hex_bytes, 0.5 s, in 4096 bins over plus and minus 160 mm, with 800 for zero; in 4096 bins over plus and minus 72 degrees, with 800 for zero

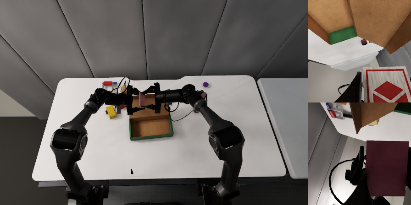R -41 773 445, -88 46 11, 2 27 -96, 63. L -54 811 457, 80 56 20, -4 -28 96, 70. Camera 1025, 1 87 49, 100 -1 0

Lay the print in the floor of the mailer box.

8007FB7FE80080080069A8008008008008008006BD
